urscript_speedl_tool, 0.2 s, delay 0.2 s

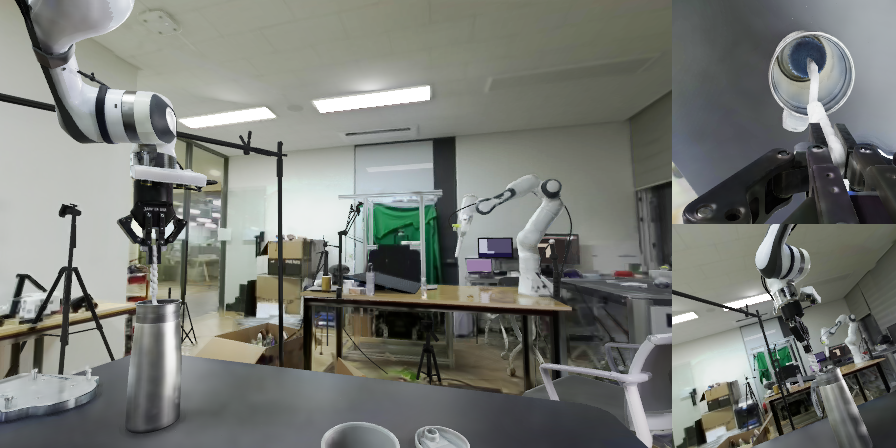R -383 15 692, 5 100 -1, -74 3 -67, 13. Camera 333, 0 -8 100, 100 0 0

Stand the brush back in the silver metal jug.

speedl(in_tool([-0.002, -0.001, 0.003, 0.00, 0.00, 0.00]), a=5)
rq_move(254)
